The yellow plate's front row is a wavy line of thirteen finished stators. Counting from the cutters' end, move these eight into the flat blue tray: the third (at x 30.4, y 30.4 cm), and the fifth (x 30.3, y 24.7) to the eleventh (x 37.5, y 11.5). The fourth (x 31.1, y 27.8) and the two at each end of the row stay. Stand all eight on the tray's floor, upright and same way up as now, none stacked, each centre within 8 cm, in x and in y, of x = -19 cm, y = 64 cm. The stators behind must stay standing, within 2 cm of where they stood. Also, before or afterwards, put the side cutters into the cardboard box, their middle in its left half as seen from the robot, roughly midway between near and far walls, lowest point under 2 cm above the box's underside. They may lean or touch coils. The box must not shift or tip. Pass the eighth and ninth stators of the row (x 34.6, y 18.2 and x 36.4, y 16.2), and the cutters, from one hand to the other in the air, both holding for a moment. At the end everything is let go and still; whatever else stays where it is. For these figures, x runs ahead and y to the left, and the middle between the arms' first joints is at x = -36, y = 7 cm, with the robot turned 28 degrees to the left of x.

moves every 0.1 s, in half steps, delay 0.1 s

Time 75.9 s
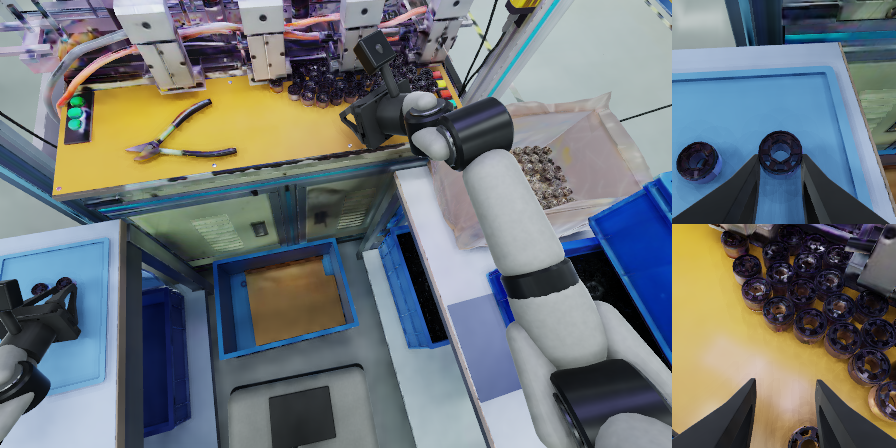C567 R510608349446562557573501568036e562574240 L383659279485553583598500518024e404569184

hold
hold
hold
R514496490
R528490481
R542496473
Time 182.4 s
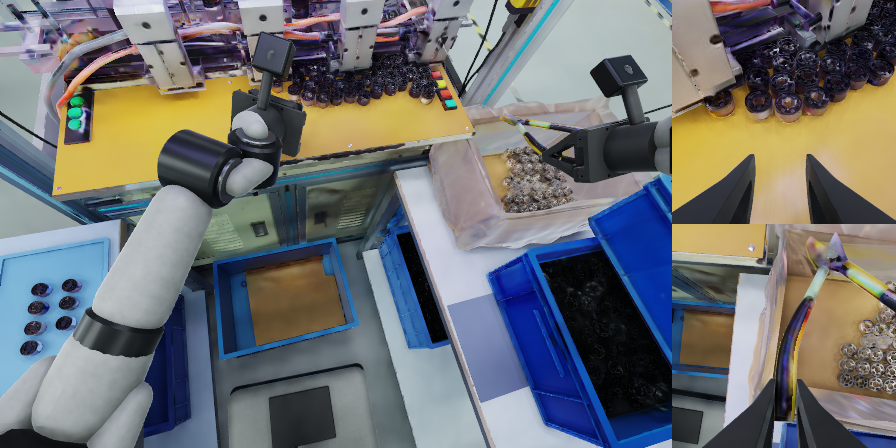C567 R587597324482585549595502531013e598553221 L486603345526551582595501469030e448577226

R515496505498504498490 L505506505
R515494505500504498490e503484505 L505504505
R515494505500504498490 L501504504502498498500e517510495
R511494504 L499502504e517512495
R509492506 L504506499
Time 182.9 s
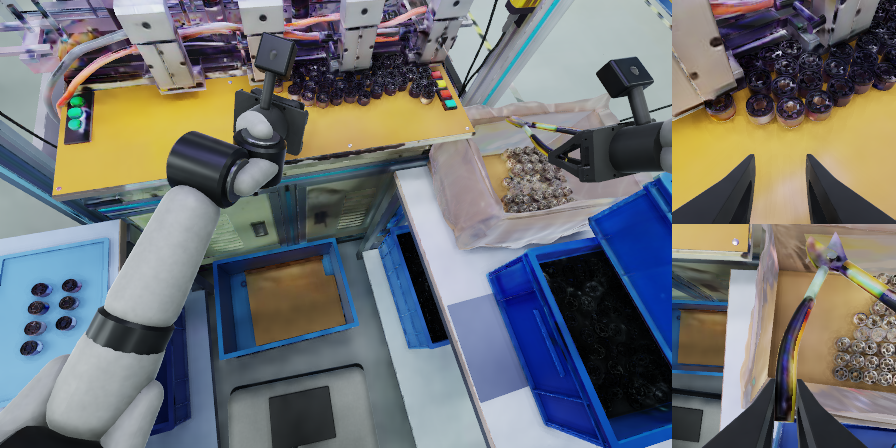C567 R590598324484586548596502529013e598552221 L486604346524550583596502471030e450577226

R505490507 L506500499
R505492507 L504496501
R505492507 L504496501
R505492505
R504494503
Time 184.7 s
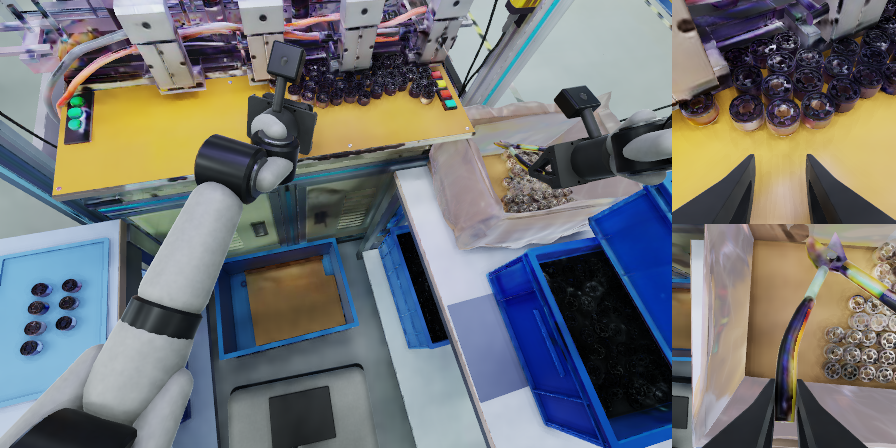C567 R595616329491592538596498526013e590551232 L489609351523551583596500473030e457575229

R487556516492498500490 L515502519502498498500
R481558513491498502490 L513510515
R480560510491498502490 L507508518
R478534506495498503490 L503494515
R477530504 L506490513
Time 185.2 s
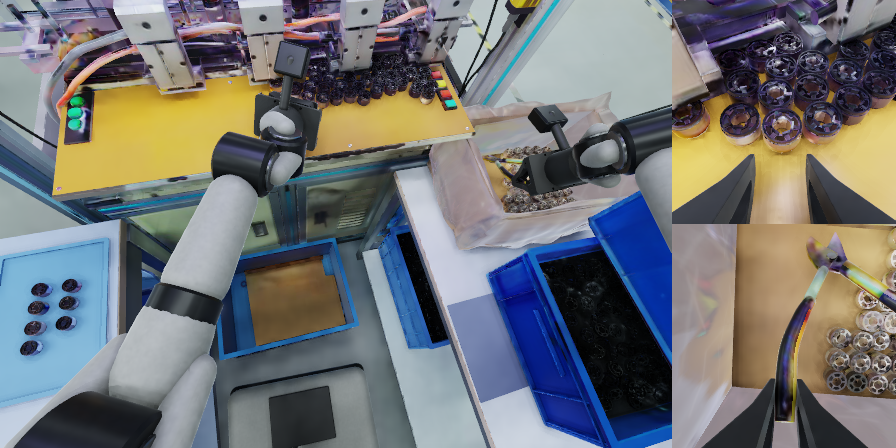C567 R596629332494595532597498526013e581552240 L491612354522551583597499474030e462571232

R483534505495498503490 L506498513
R487540502 L505498515
R480524500 L504496509
R478516506 L504492509
R487516506498498502490 L502494509
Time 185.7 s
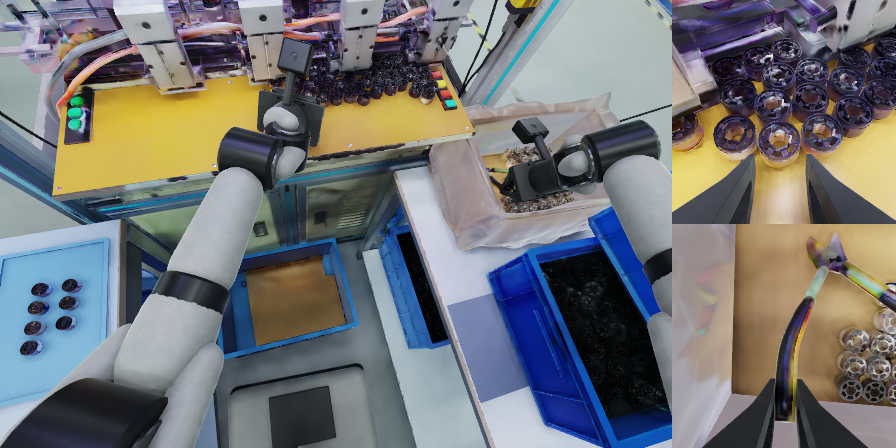C567 R595636332493595529596499527013e575554244 L492612357523550583597499474030e464567235

R487520502 L503498507
R481518503 L503496507
R479514504 L501496506
R483512503 L501494506
R488514500 L501494506
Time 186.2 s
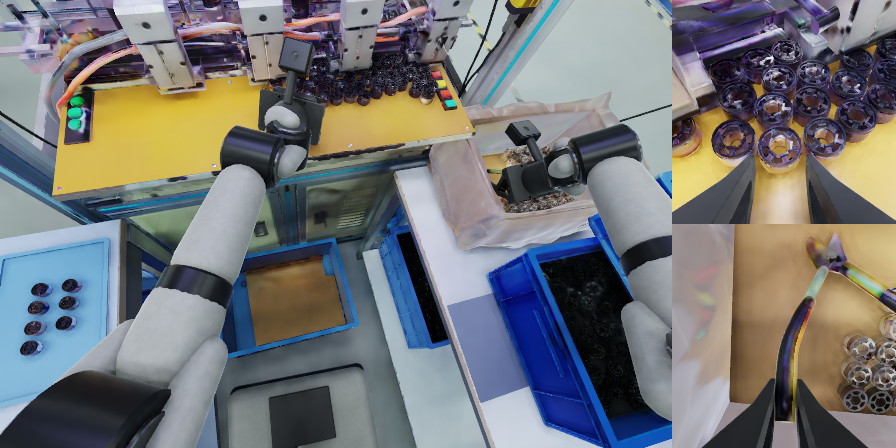C567 R594640333494596529596498527013e571554247 L492613358523550584597499474030e465565236

R488514500 L503494507
R485510501 L501496506
R484506501 L501494504
R484504499 L502494502
R488504498 L502496502
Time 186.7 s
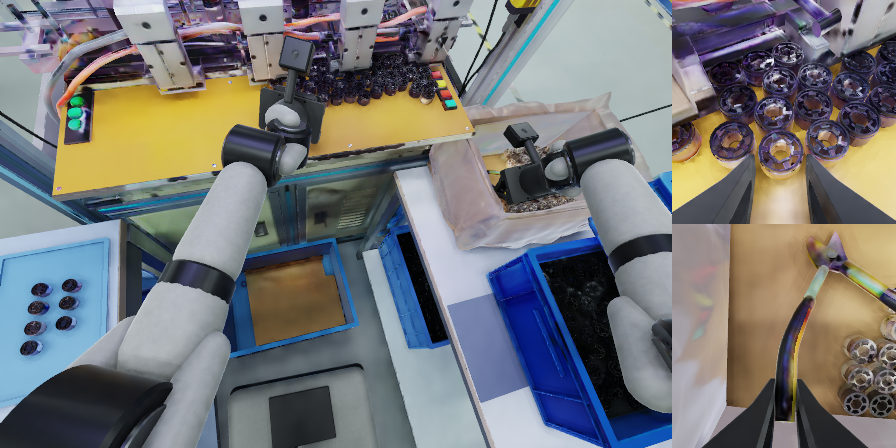C567 R594641333494596529596498527013e569554248 L492613358523550584597499474030e465563237

R490504498e491500506
R488506498e489500506 L502494502
R490502500 L500496502
R492504499
R494504499
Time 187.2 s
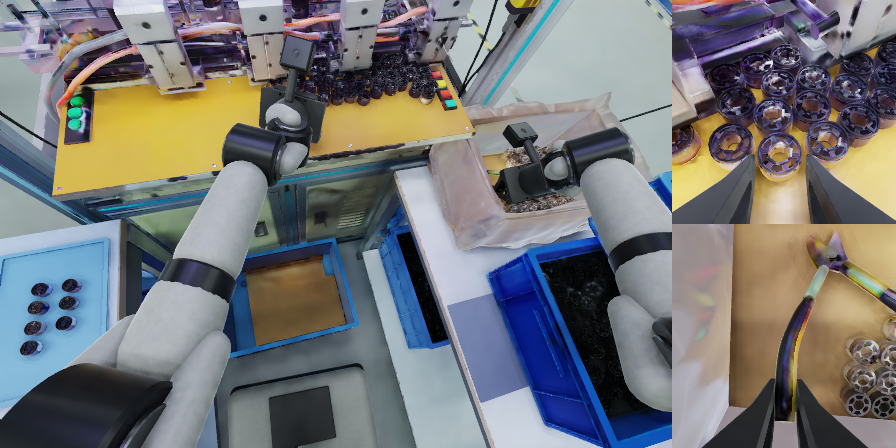C567 R594641333493596529596499527013e568553248 L492613359523550584597500474030e466563237

R496504497
R494502499
hold
hold
R504502499
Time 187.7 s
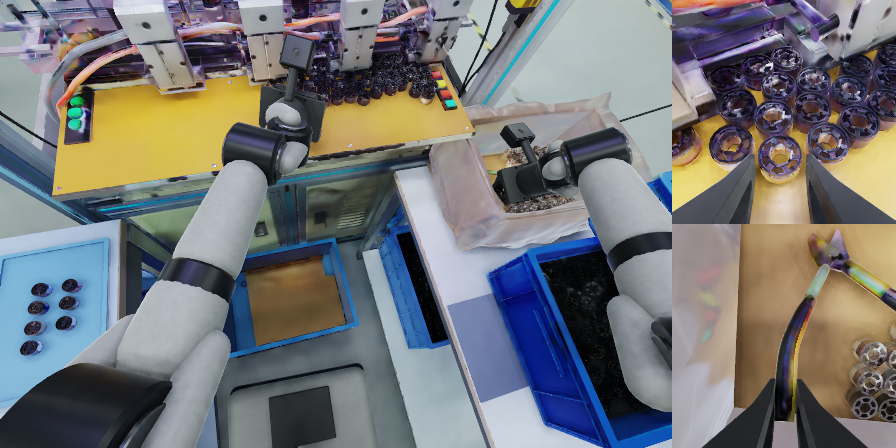C567 R592641333492596528596500527013e568553248 L492612359523550584597500474030e466563237

R504500499
hold
hold
hold
hold
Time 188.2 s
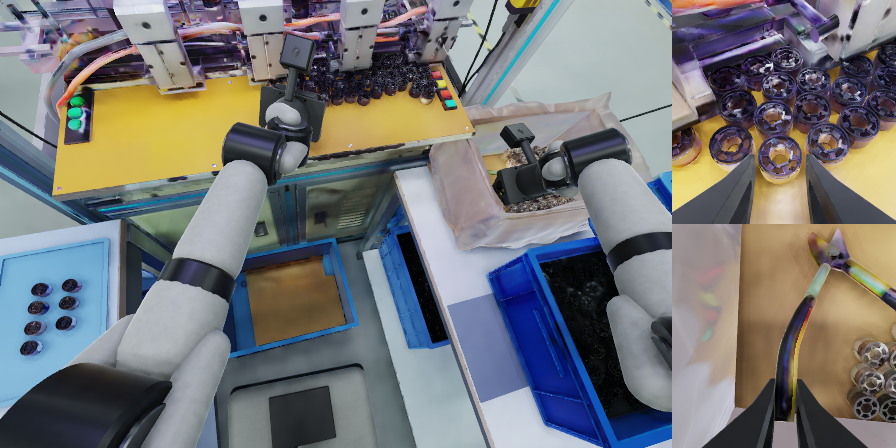C567 R592642333492596528596500527013e568553248 L492612359523550584597500474030e466563237

R502500498498500500514e493500505 L500500500500500500495
R500500500498500500514e491500504 L500500500500500500495
R500500502500500500512 L500500500500500500492
R496500501 L500500500500500500492
L500500500500500500495
L500500500500500500495
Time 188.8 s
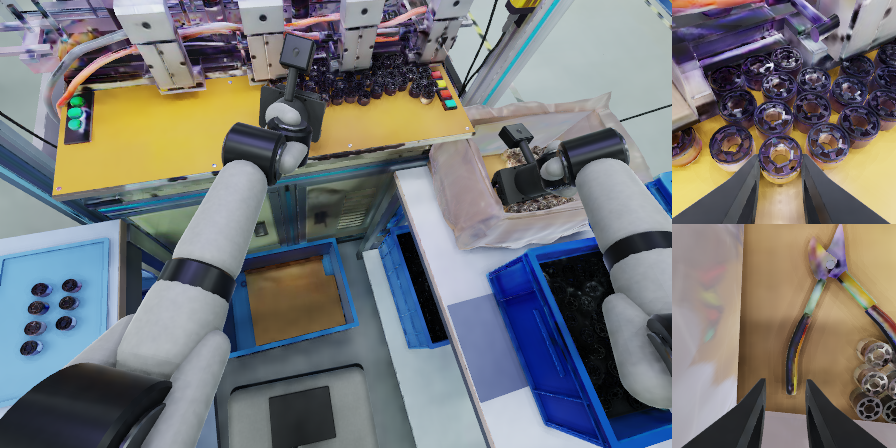C567 R591642332491596527596501528024e567553249 L492612359523550584597500474025e466563237

R508498501 L500500500500500500506
R504498501
hold
R494502499
R502500498
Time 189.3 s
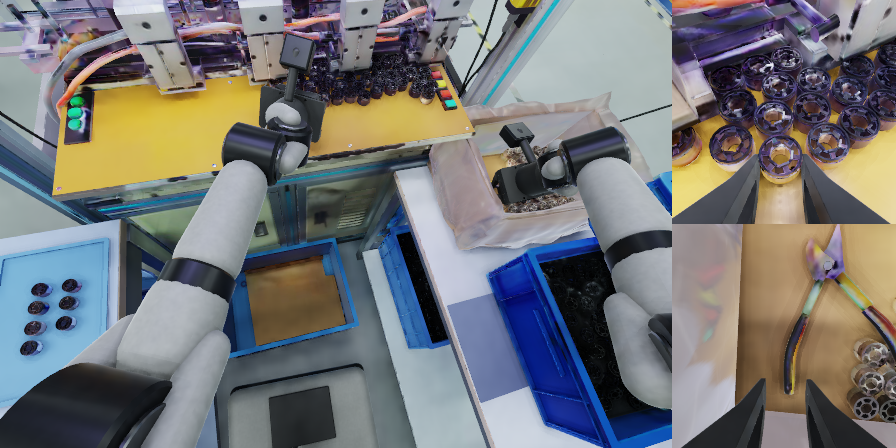C567 R592641333492596528596500528024e567553249 L492612359523550584597500474025e465563237

hold
L500494498
L500490498
R500496500 L501482496
R502490500 L495484493
R506482501 L495478483
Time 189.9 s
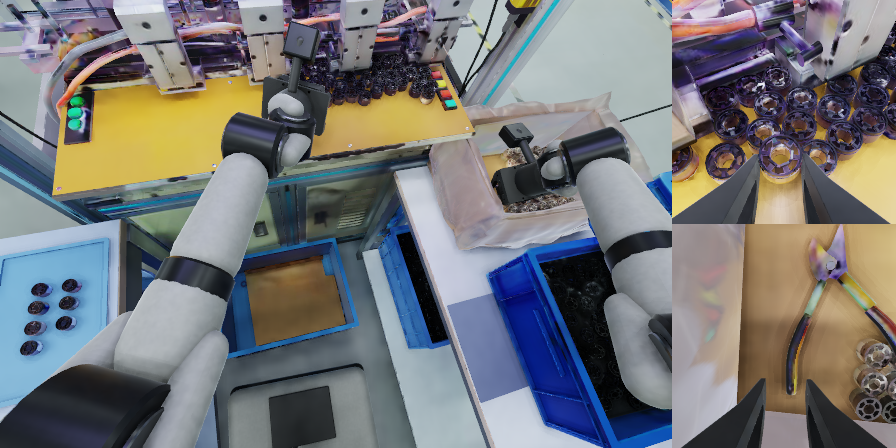C567 R591642332491596527596501528024e568553248 L494607359524549584596499473025e464564236

R514472503 L495476473
R516468503502502498500 L476484457498496502500
R516470501 L451496446498492502500
R515480499 L452514454495492503500
R513486496 L452528454495494503500
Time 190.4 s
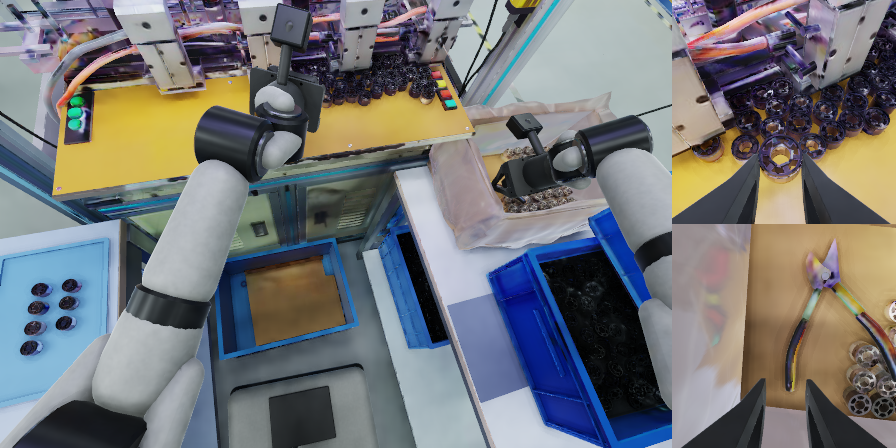C567 R592636334490595529596501528024e572551247 L490599352522548585597500475025e458574229

R507486497 L451520448498494502500
R506482499502500498500 L442514442498492502500e476556443
R509486498 L453522456496494501500e492542458
R513486496 L457522457496496499500
R512490492 L452518450498496500500
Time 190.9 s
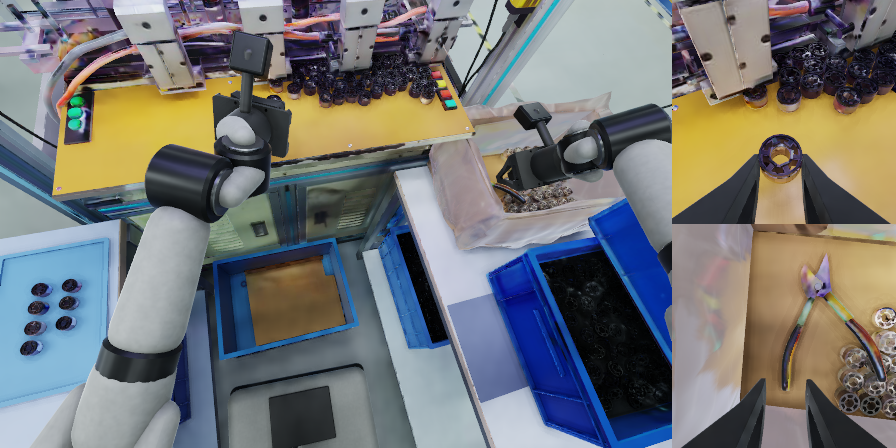C567 R592631335490594532596500529024e575549245 L479601341518549586598500480025e453585219

R507488495 L441514444498494500500
R506488499500502500500 L457522457496496501500
R507490495 L459520458496496501500
R507486495502502498500 L452512450498494500500e493530452
R509484498 L439512444498492502500e492532444
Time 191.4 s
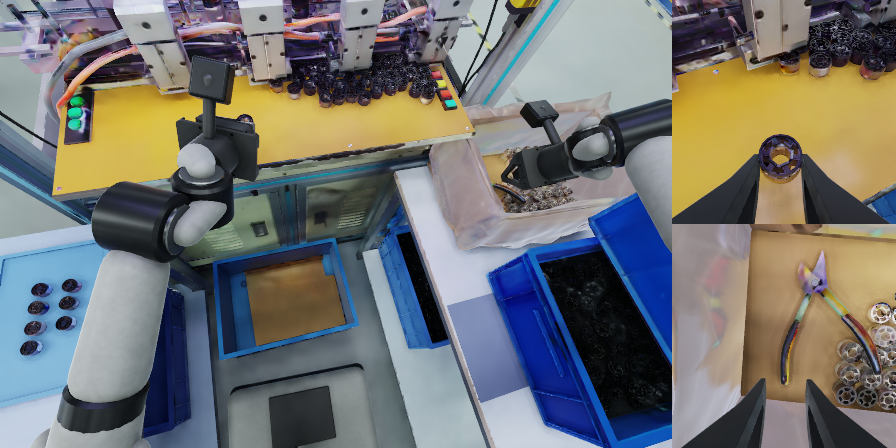C567 R593628335490594532596501528024e577548244 L468601332515548586599500483025e447591210

R512494492 L462524456496496501500
R510494492 L465520457496498499500
R507490493500502500500 L454510451498496500500
R505484497 L442512442498494500500
R507490495 L466520455
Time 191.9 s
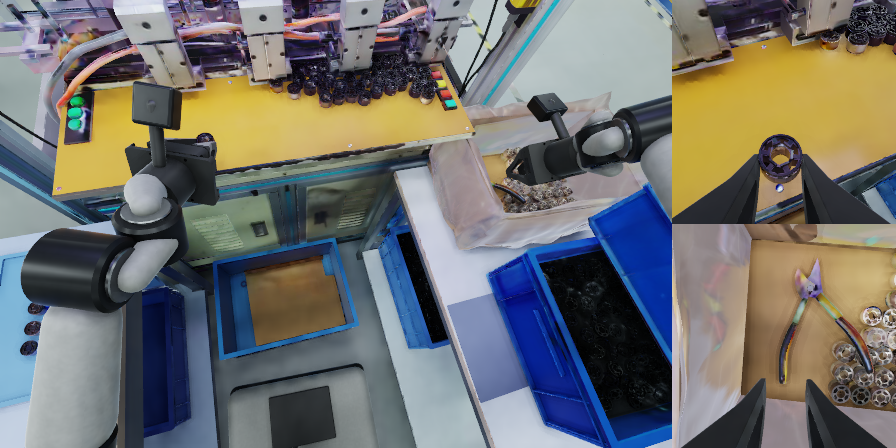C567 R593625335490594534596500528024e580547242 L455601321510548587599500488025e444596199

R509492494500500498500 L466520455496496499500
R505488495 L458512451
R507486495502500500500 L446512443498494502500
R509492494 L465516457
R509492494 L472520456496498499500
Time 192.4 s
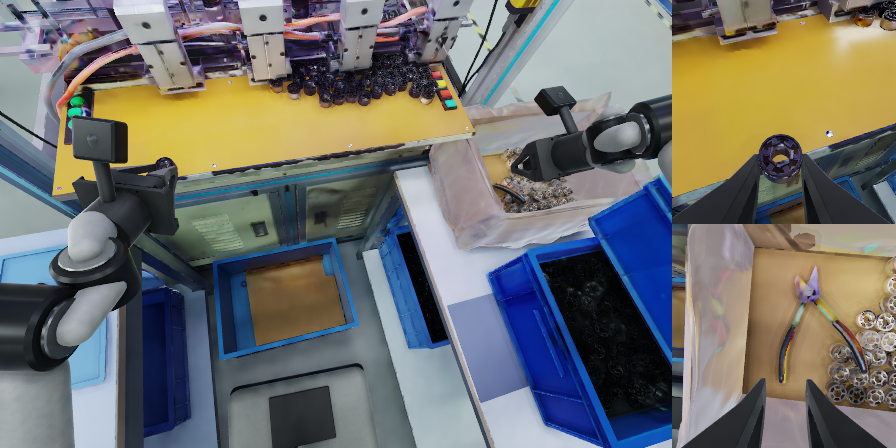C567 R594621335489593536596500529024e583546241 L443603311505548587600501493025e441598188

R507490495500502498500 L460520452496498497500
R505484497 L444524442498494500500
R507490495 L469522458
R509492494500502500500 L477530459498498500500
R507488495502502500500 L471538458498498500500
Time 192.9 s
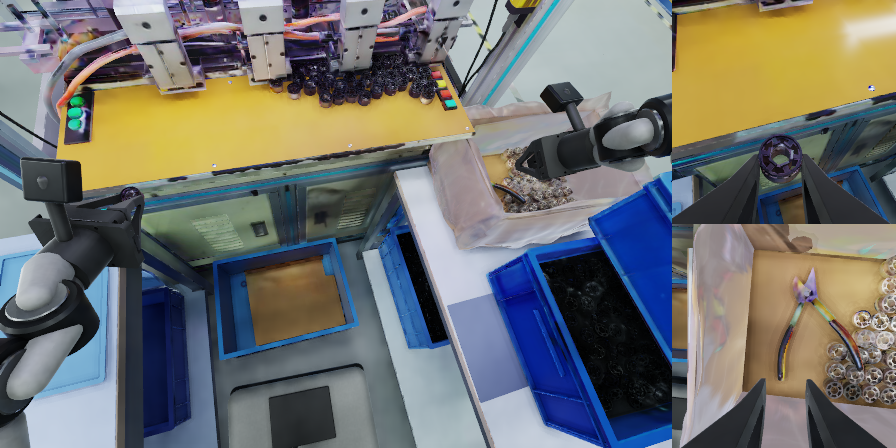C567 R594619335489592536596500529024e584545239 L433607301503549587600501497025e439600178

R507484495 L457548449498494500500
R509490496 L479540461
R509488498502502498500 L481538462498498498500e488494457
R507484497 L475540461498498500500e487492453
R507482497504502501500 L454550453497492504500
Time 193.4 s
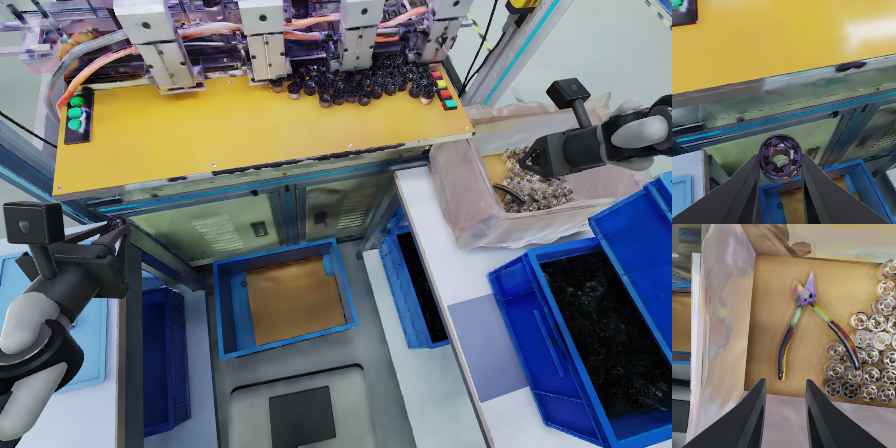C567 R594616335488592538596500529024e586545238 L425614292501548588600499500025e439600168

R509488496 L475546461
R509492496 L475548461496496497500
R507490495502500498500 L469544459
R505484497 L460550452498496500500e498490457
R509486498 L481546462
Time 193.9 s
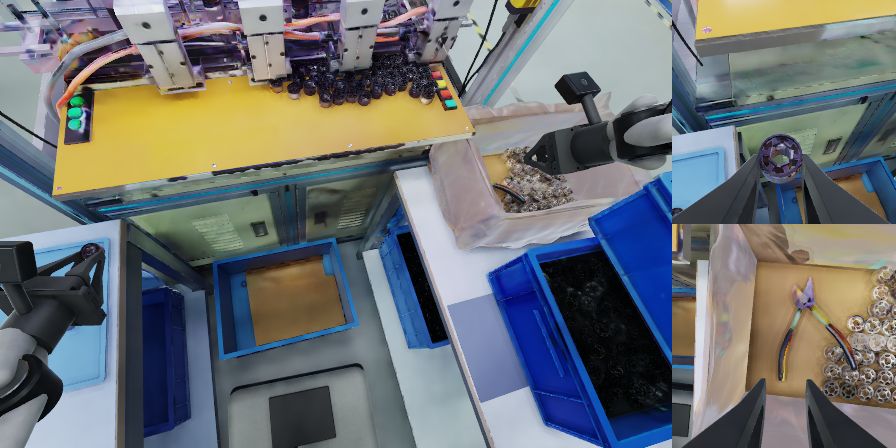C567 R594613335488591541596500529024e589544236 L415623283496548588600501505025e440599159

R509488498502502500500 L478544463496496499500
R502484498 L467544459498494500500
R506482499504502499500 L460550452498494500500
R509488498 L479546461
R507488495 L478542463498498498500
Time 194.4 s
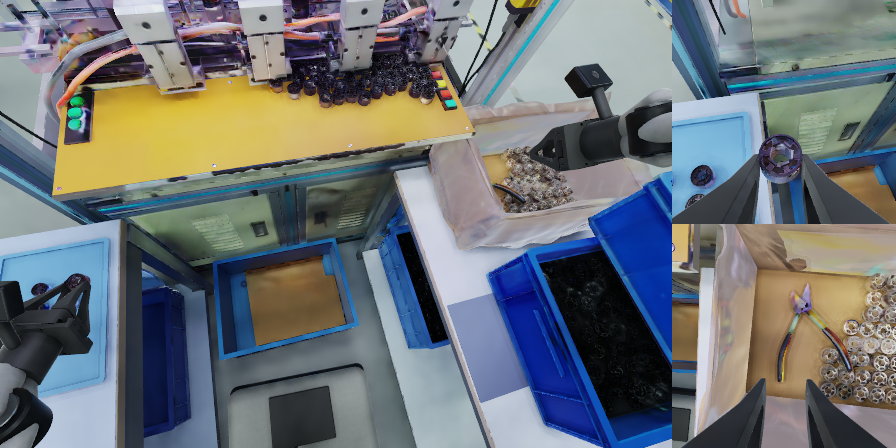C567 R595609335487589543596500528024e590543234 L407633274491549587600501509025e441598152

R507488495502500500500 L471542462500496498500
R505484497 L460550452498494500500
R509488498 L479546461496496497500e497492481
R504488499502502500500 L478542465498496498500e497494485
R504484499504502501500 L470546464498496500500
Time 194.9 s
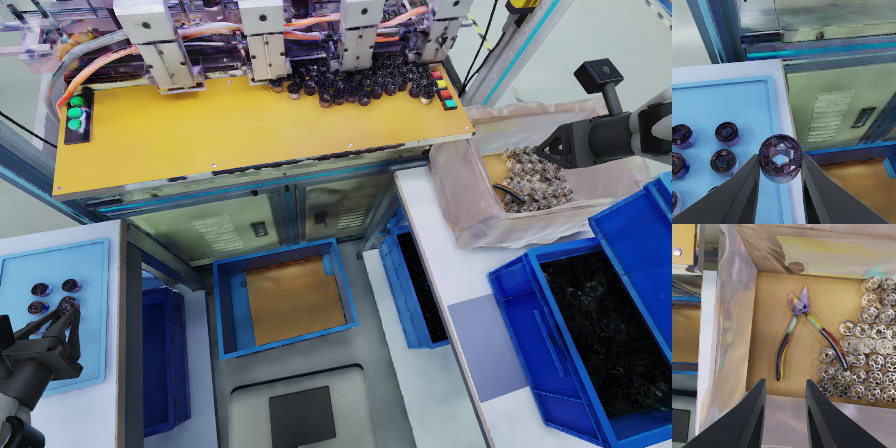C567 R595606334487589544596500528024e592541233 L399642266489549587599500512025e442597148

R506482499 L464552456498494500500
R509488498502502498500 L478546463
R504490499 L485536473498498498500
R504492499502500500500 L484530477498498500500
R504492499 L484526479500496500500
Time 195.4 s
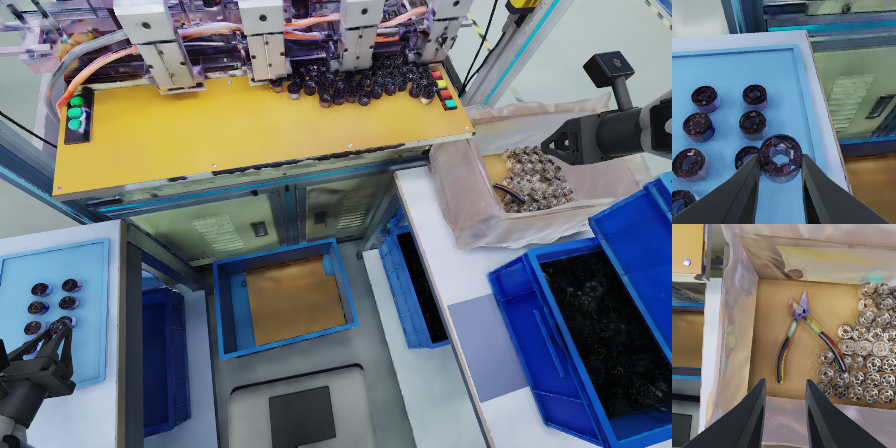C567 R595603334486587546596500528024e593541232 L392652259486549586599501516025e442597147

R505492497 L487524481
R500494498 L490520486
R502494498502500500500 L492516488
R502496498 L494512491
R504496499 L496510491498498500500
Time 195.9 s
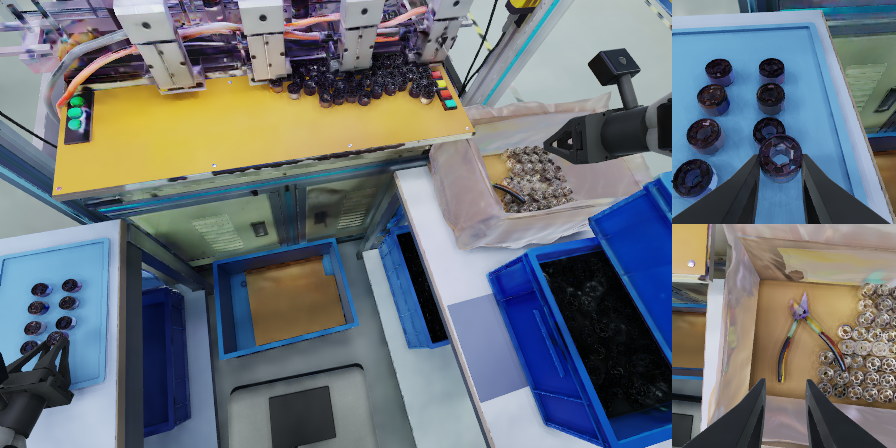C567 R595602334486587547596501528024e594540231 L389657255485549586598501517025e442597147

R504496501 L496510491
R504494503 L496510491
R504494503 L494514489
R502496500 L495510493
R502498500 L499504496e509504504
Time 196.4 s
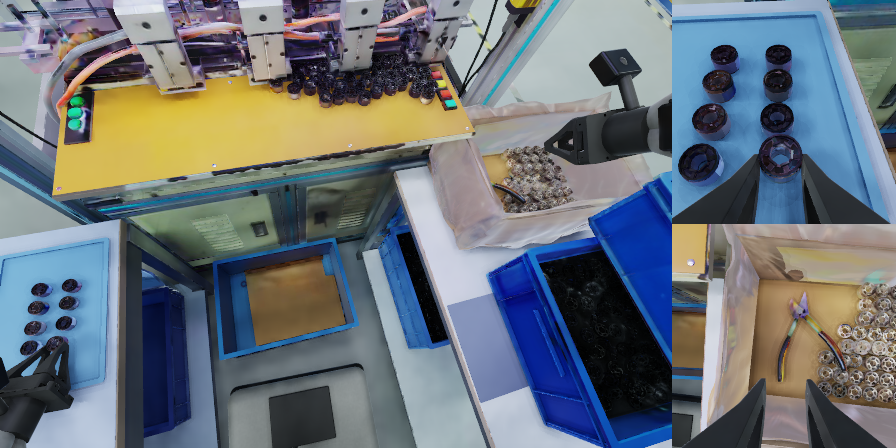C567 R595602334486587547596501528024e594540231 L388659253484550585598501518025e442597147

R504496501 Le509504504
R504496501
hold
hold
hold
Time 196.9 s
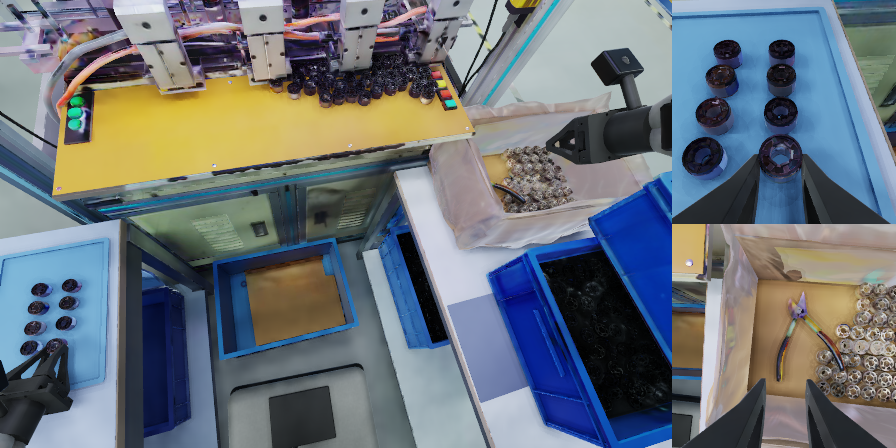C567 R596602334486587547596500528024e594540231 L387660252484550585598501519025e443597147

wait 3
L500506502
L500510502
L502512502
L504514501
L504514501
L502512502
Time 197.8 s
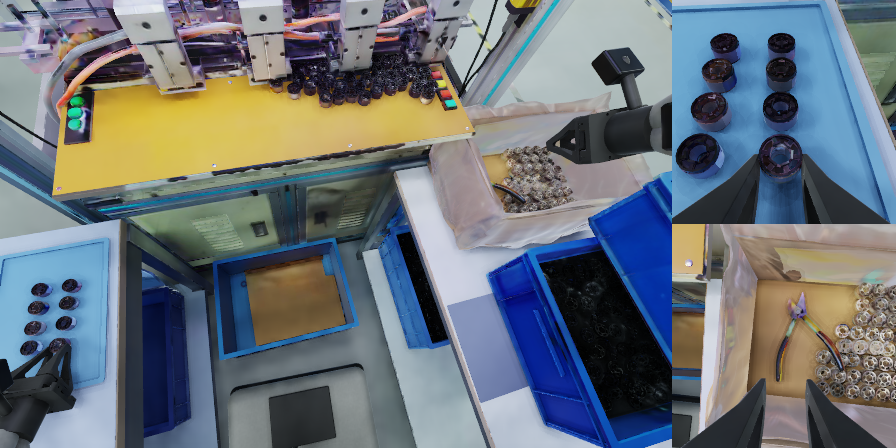C567 R596601334486587547596500528024e594540231 L387662253484551585598501518025e443598148

L502508502
L502504502
hold
hold
hold
L502502500502500500524
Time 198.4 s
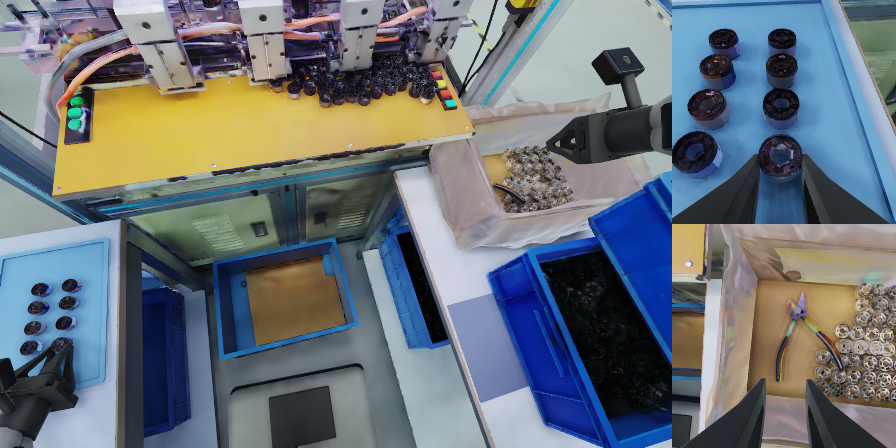C567 R596601334486587547596500528024e594540231 L387663253484550585598501518025e443598149

L502502500502500500524
L502502498500500500516
L500500498
hold
hold
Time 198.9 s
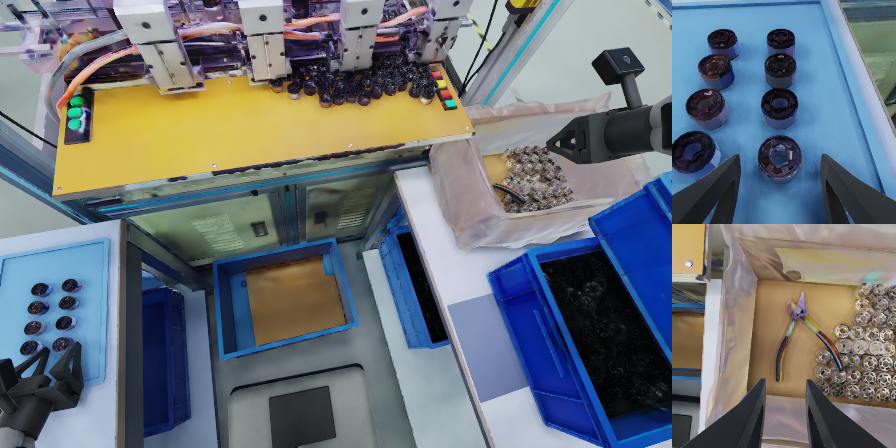C567 R596601334486587547596500528024e594540231 L387663253484550585598501518048e443598149

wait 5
L501494496
L501488494
L500468490
L504464480
L504452480
L505446487
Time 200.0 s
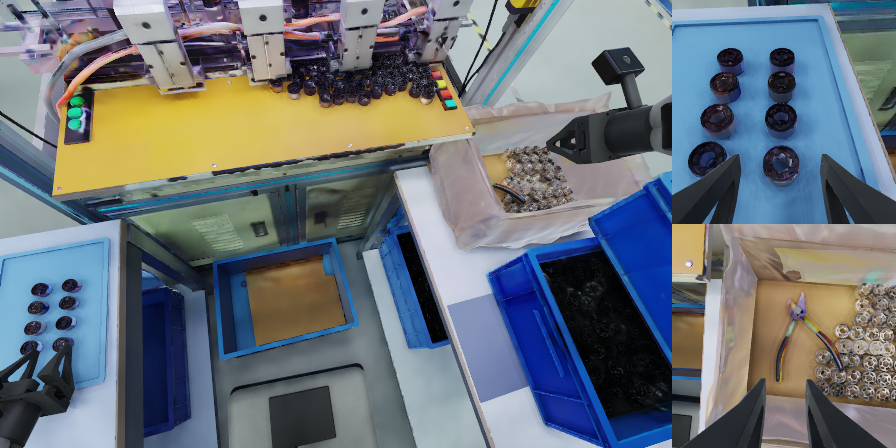C567 R596601334486587547596500528024e594540231 L388656252483549585598501519048e445597146

L502438490
L502440490
L501466492e514498488
L503492496e513502498
L503504496
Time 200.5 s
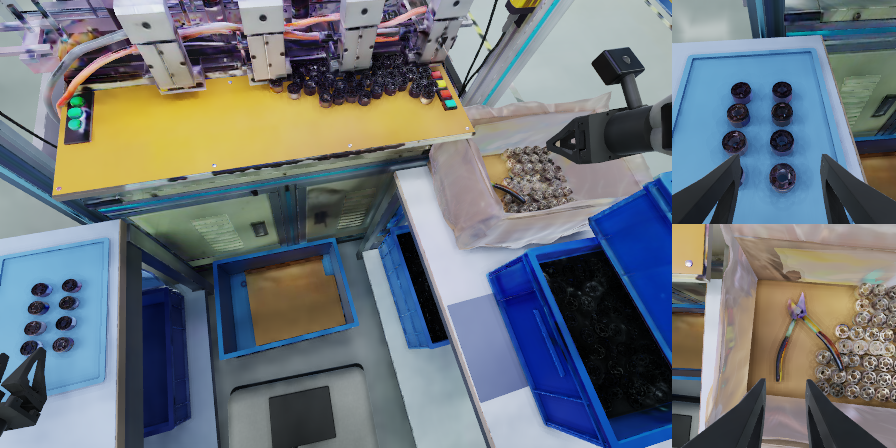C567 R596601334486587547596500528024e594540231 L388643250484549586598501518048e446595140

hold
hold
hold
hold
hold
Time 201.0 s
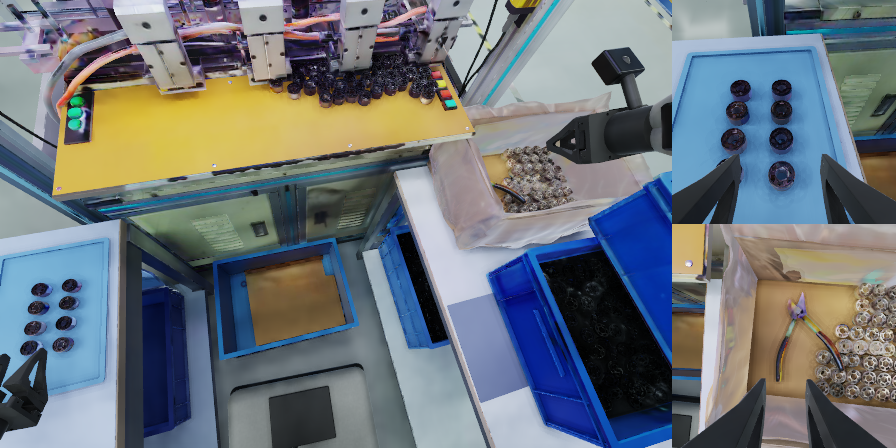C567 R596601334486587547596500528024e594540231 L388644250484549586598501518048e447595140

hold
hold
hold
hold
hold
